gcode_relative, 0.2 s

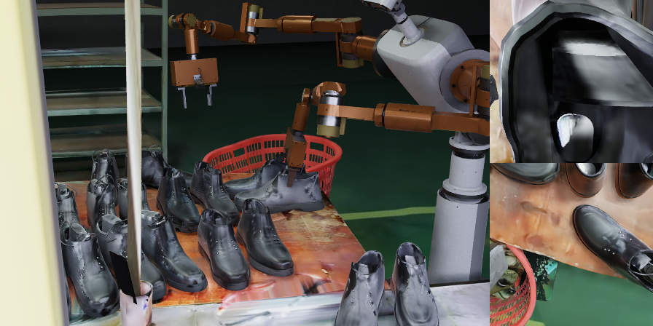R 575 -448 312, -3 17 -99, 98 21 1, 84. L 323 -189 105, 17 -4 -98, -19 -98 0, 84. Camera 955 1687 847, -24 -91 -33, -97 25 0

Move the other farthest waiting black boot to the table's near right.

T2 G91 G1 X-1.1 Y0.0 Z10.2 A0.0 B0.0 C0.0 S84.0
